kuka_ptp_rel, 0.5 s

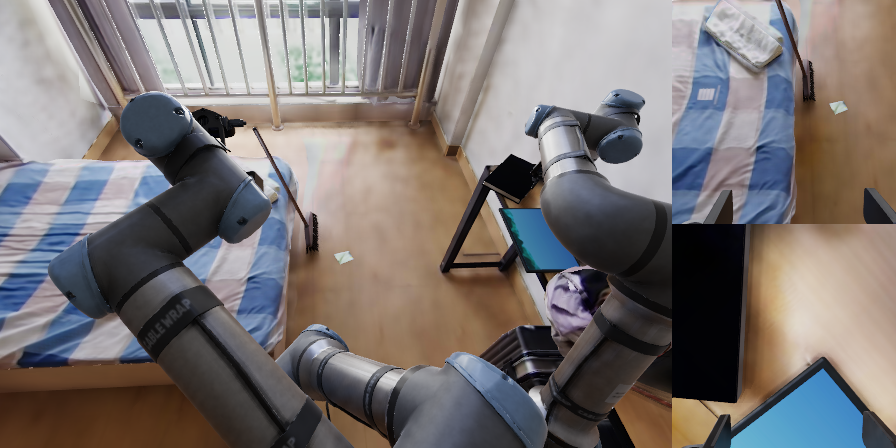R joints -116 -116 -74 -82 94 16, 544 -604 69, -1 8 -100, -67 -74 -5, 88. L joints -43 -52 -110 -87 70 42, 368 268 284, 49 1 -87, 1 -100 0, 88. Camera -117 76 769, 63 -4 -77, -5 -100 1

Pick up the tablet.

R: PTP_REL {A1 3.42, A2 -5.33, A3 11.91, A4 -5.92, A5 -1.45, A6 27.74}
